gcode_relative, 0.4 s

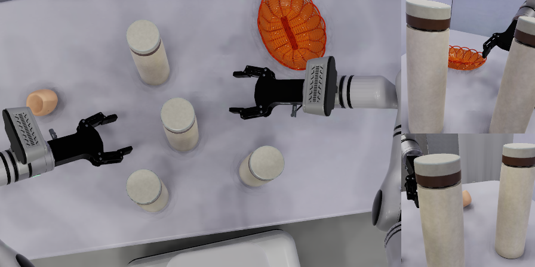R 384 -119 113, 28 84 -47, 95 -31 1, 64. L 349 122 114, 16 -87 -47, -96 -25 15, 64. Camera 150 3 1214, 15 -3 -99, -20 -98 0

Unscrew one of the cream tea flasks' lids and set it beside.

T1 G91 G1 X-8.0 Y9.0 Z46.4 A-8.1 B3.1 C-8.0 S64.0
T2 G91 G1 X-2.1 Y-6.9 Z8.5 A-0.9 B-1.3 C-2.1 S64.0
